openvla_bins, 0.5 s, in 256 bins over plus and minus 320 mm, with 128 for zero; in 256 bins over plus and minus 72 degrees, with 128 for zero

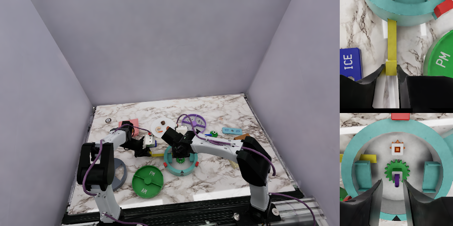R 54 219 879, -2 21 98, 100 -6 3, 33. L -111 223 911, 78 38 49, 4 76 -65, 15. Camera 882, -2 -65 -76

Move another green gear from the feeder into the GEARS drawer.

129 131 131 128 128 128 80 128 128 128 128 128 128 4
